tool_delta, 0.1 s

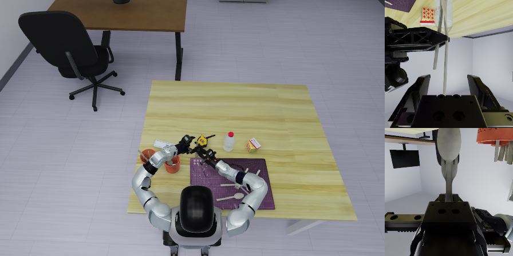R 41 987 551, -72 3 69, -69 1 -72, 9. L 34 931 561, 79 31 53, -56 0 83, 55. Camera 1184, 1 82 57, 100 -1 0

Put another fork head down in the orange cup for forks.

R500500500500500500491 L500498503501501500501
